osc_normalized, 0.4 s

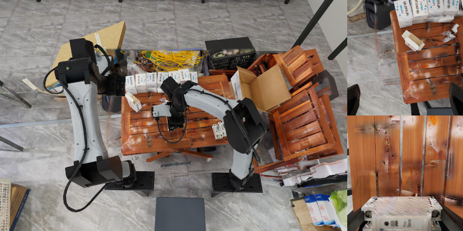R 246 62 84, -9 30 -95, 99 17 -4, 68. L 271 278 304, 44 0 -90, 0 -100 -1, 98. Camera -136 36 883, 46 1 -89, 2 -100 0

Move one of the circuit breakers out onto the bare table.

[0.017, 0.287, -0.033, -0.003, -0.006, -0.011, -0.28, 0.000, 0.000, 0.000, 0.000, 0.000, 0.000, -1.00]
